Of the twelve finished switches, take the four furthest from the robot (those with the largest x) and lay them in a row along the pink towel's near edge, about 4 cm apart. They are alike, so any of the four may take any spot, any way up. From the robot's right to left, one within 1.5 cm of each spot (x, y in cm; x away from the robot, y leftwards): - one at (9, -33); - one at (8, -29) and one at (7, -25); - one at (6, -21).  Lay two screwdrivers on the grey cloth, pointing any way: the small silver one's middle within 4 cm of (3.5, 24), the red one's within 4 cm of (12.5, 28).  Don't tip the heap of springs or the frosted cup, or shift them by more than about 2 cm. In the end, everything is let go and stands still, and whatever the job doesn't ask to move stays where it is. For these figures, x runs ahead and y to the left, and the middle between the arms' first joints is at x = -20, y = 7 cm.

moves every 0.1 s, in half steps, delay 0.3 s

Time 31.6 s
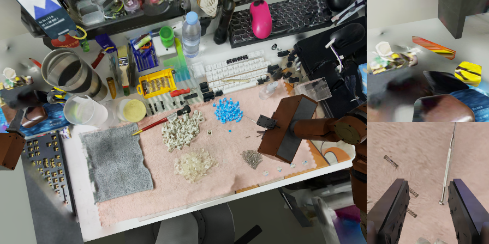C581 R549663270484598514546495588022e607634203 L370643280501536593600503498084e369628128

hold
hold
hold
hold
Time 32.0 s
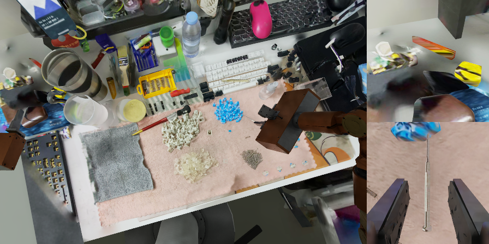C581 R549664275475595518555499584022e607635200 L370643280501536593600503498084e369628128

R501518498
R504536495500502500500
R504540495
R501540498
R501530498
R501520498
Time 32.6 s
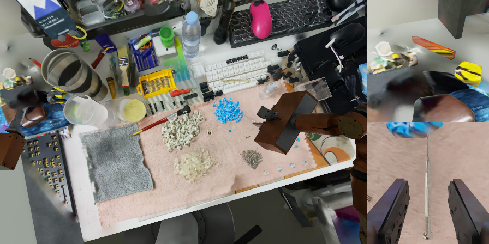C581 R549668275475595518555499583022e607636197 L370643280501536593600503498084e369628128

R500510500
hold
hold
hold
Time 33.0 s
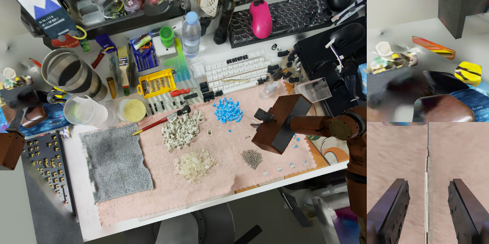C581 R549674275475595518556499583022e608637195 L370643280501536593600503498084e369628128

R500500500500502500490
R500502500500502500490
R500502500500500500486
R500500500500500500488
hold
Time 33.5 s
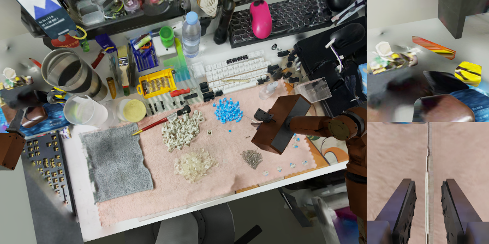C581 R549674275475595518556499583014e608637194 L370643280501536593600503498084e369628128

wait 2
R503482500
R504466498
R504456495
R505446496
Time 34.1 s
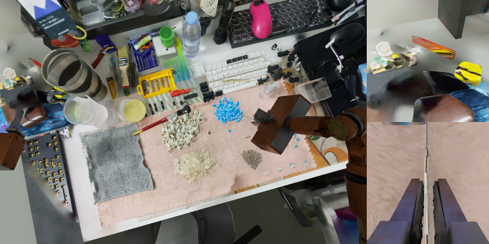C581 R549674274475595518556499583005e607637195 L370643280501536593600503498084e369628128

R504468498
R502494501
hold
hold
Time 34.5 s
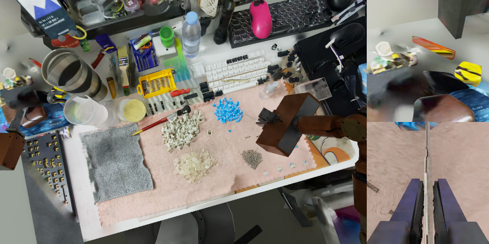C581 R549665273475595518556499583005e607636197 L370643280501536593600503498084e369628128

hold
R474488491
R450478480
R417472467
R394468457
R381478452
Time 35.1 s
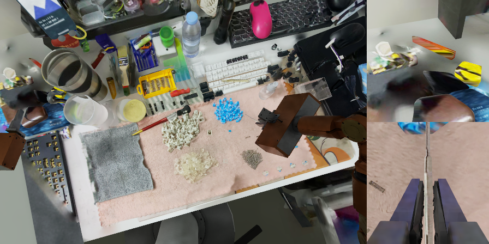C581 R547664272476595517556499583005e605636198 L370643280501536593600503498084e369628128

R378492453
R377498450
R379500448
R377500450
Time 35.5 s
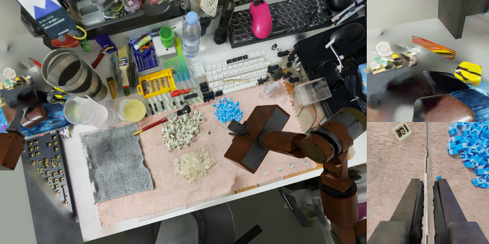C581 R524659263475595518556499583005e589637199 L370643280501536593600503498084e369628128

R376500449e437490510
R379500448e443486519
R379500451
R377500450
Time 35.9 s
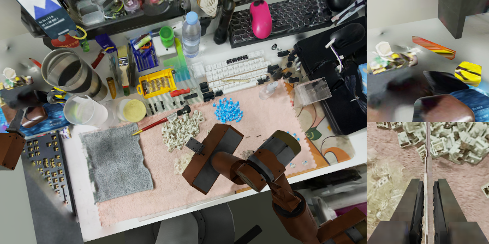C581 R497659252475595518556499583005e571637197 L370643280501536593600503498084e369628128

R377500447e430474517
R379500448e441466551
R379500454
R397518460
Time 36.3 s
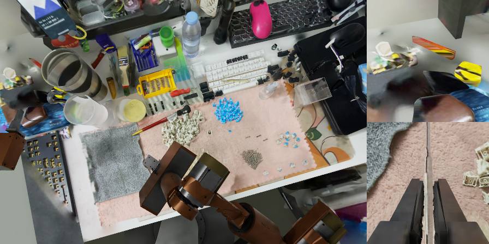C581 R471659241475595518556499583005e557632199 L370643280501536593600503498084e369628128

R415530470
R454546488
R488554503
R500546497
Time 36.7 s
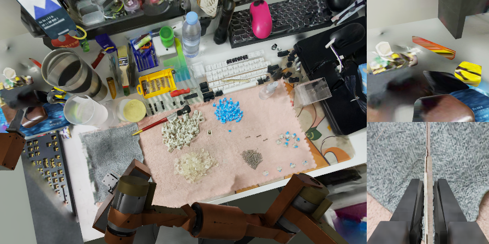C581 R449661231474595518556500583005e547623215 L370643280501536593600503498084e369628128

R500530500
R500514500500500500523
R500504500500500500523
R500500500500500500511
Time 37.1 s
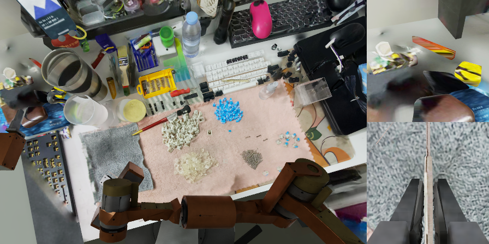C581 R443672229475595518556499583005e545618223 L370643280501536593600503498084e369628128

hold
hold
hold
R500478500
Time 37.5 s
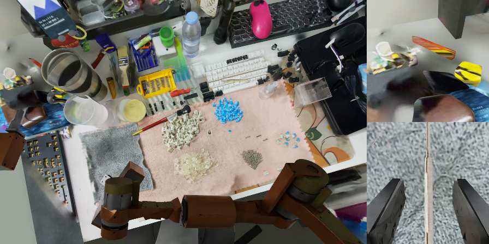C581 R443673229475595518556499583027e545618223 L370643280501536593600503498084e369628128

R500456500500498500500
R511432518500488500500
R524414538500482500500
R547446573499480502500
R565482600499476502500e574496548
R574498611500476500500e580498543
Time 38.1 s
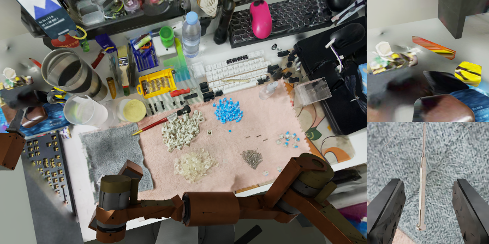C581 R445663231475595516551499586027e547615228 L370643280501536593600503498084e369628128

R572500607499474502500
R573500608499474502500
R573500608500474500500
R572500607500472503500e556492522
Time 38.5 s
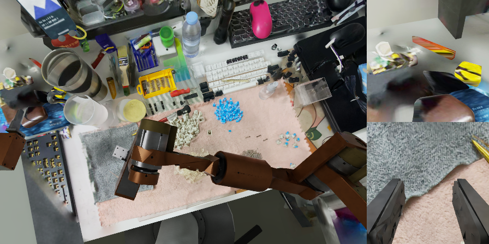C581 R458657251471595510532500595027e560613239 L370643280501536593600503498084e369628128

R572500607499472504500e548496513
R568504599499476504500
R565502597500476503500
R554506581500476503500
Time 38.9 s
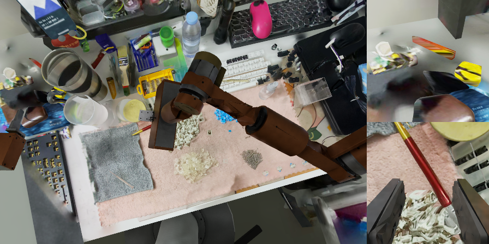C581 R473657275467594503510500600027e575609247 L370643280501536593600503498084e369628128

R543510565501478506500e506494505
R529510545501482506500e498502496
R519510527500484503500
R509504514500490503500
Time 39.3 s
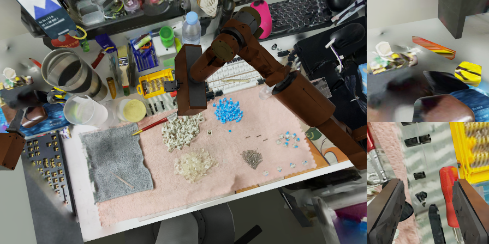C581 R487658294465594497490499600027e582605252 L370643280501536593600503498084e369628128

R500498503
hold
hold
hold
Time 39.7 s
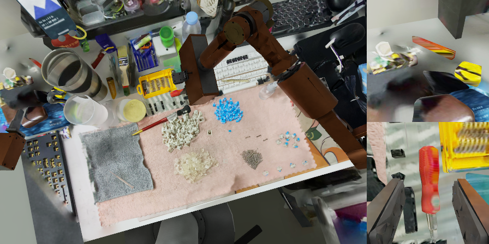C581 R490661299464593494481499598027e582605252 L370643280501536593600503498084e369628128

R500522500500496500500
R499544502500494500500
R500548500498496499500
R498548499
R498536499e482518481
R500524497e485518481
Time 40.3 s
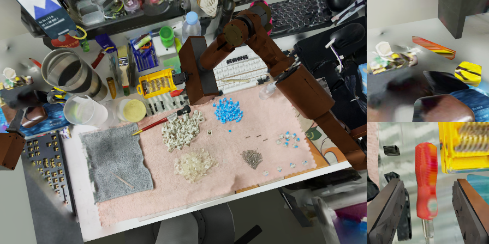C581 R490665299463593493478499598027e581606251 L370643280501536593600503498084e369628128

R500512497
hold
hold
hold
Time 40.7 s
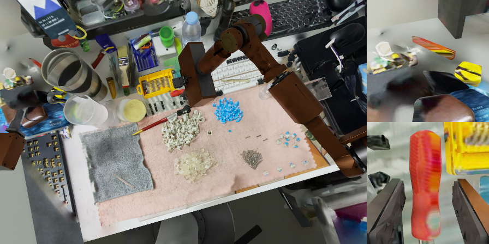C581 R490672299463593492478499597027e578608248 L370643280501536593600503498084e369628128

R500502500501500498495
R500502500501500498495
R498502499500498500486
R501500498500500500487
R501500498500500500493
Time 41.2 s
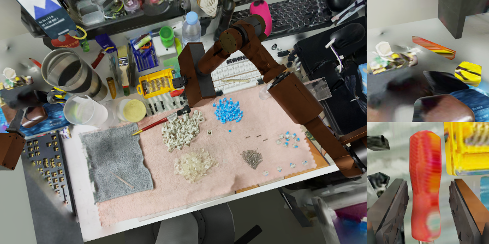C581 R489672299463593493478499597023e578608248 L370643280501536593600503498084e369628128

R500502500500500500493
R500500500500500500493
R500480500
R500460500
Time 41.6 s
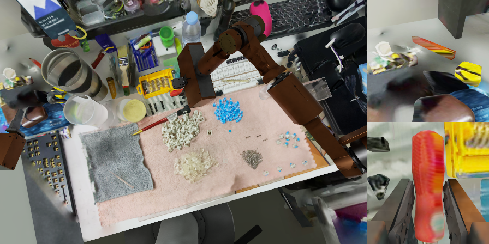C581 R489672299463593493477498597016e578608248 L370643280501536593600503498084e369628128

R502448501
R500440503e495494504
R499464502e490500497
R499492502
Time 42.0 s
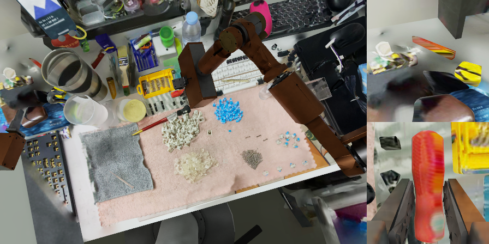C581 R490668298465593492477500597016e578608248 L370643280501536593600503498084e369628128

hold
hold
hold
R488496476500506500490
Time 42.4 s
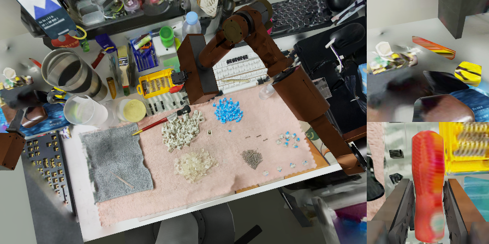C581 R490661299464593493477498597016e578607249 L370643280501536593600503498084e369628128

R479492451500512500490
R465488421500514500490
R455486401500518500490
R448484390500518500490e470548440
R449484389500518500490e463544439
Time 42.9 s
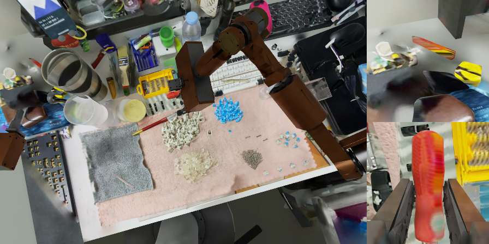C581 R487660292464593495484499599016e577611245 L370643280501536593600503498084e369628128

R434488395500518500490
R423490404500520500490
R402498431500520500490
R384506455502518501490
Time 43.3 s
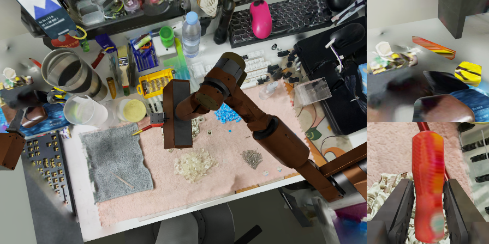C581 R475657269464593500499499600016e571619234 L370643280501536593600503498084e369628128

R380510469500516503490e413472492
R380510477499516502490e413462499
R398520483500512500490
R411528485502508501490
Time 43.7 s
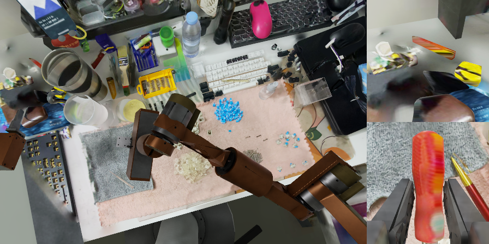C581 R453657255464593506514499599016e555620226 L370643280501536593600503498084e369628128

R447540490
R483548502
R496540502
R500526500
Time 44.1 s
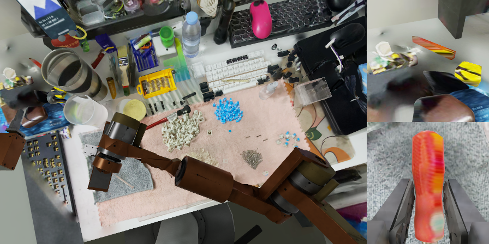C581 R433663252464593509522499597016e542612227 L370643280501536593600503498084e369628128

R500512500500500500521
R500502500500500500521
R500500500500500500510
hold
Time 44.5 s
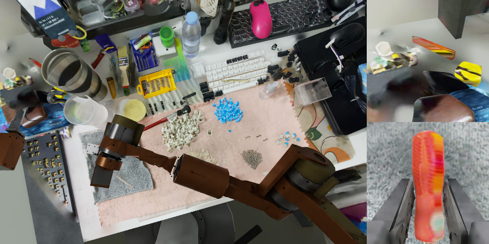C581 R432671252464593510522499597021e541611229 L370643280501536593600503498084e369628128

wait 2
R507478498
R515458496
R522442497
R528432496
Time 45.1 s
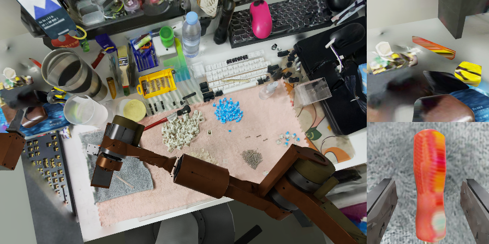C581 R432671252464593510522499598037e541611229 L370643280501536593600503498084e369628128

R522448497
R514466498
R506482499
R502496501
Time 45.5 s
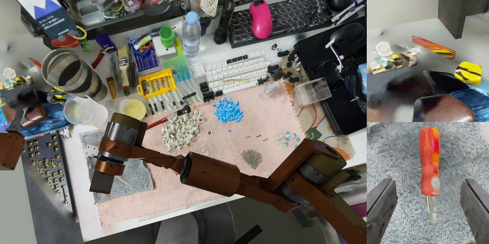C581 R437658251464593509522499597037e545610233 L370643280501536593600503498084e369628128

hold
hold
hold
hold
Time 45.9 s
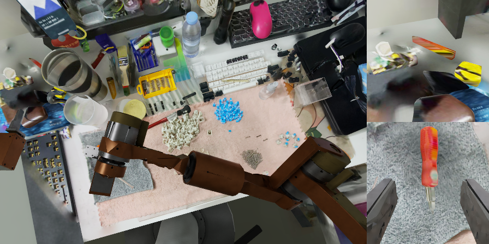C581 R438655250465593509522499597037e546610234 L370643280501536593600503498084e369628128

hold
hold
hold
hold
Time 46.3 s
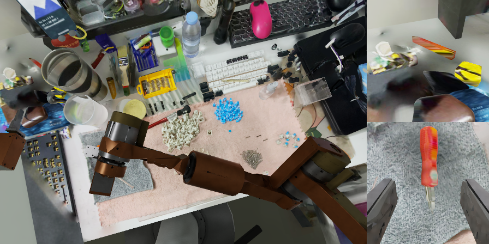C581 R438655250465593509522499597037e546610234 L370643280501536593600503498084e369628128

hold
hold
hold
hold
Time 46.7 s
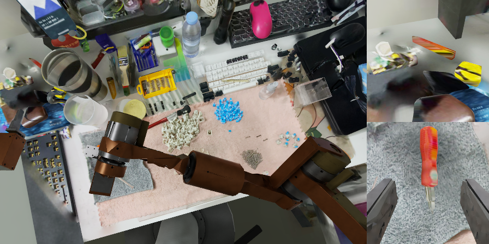C581 R438655250465593509522499597037e546610234 L370643280501536593600503498084e369628128

done
